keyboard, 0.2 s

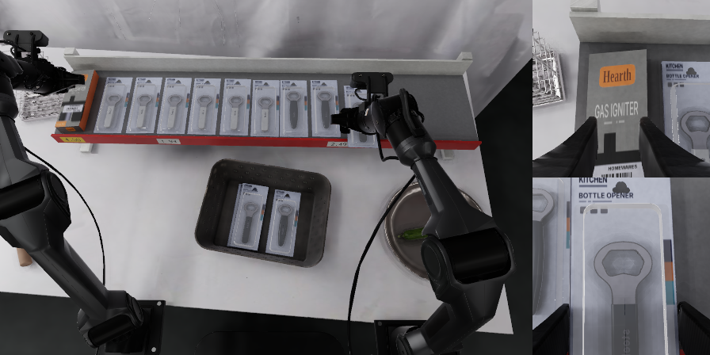R 211 710 448, 1 88 47, 100 0 -2, 68. L -477 668 533, 3 84 55, 100 -1 -3, 27. Camera 881, -1 92 40, 100 1 0

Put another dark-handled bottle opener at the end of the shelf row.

R> f2 w18 x6 L> x1
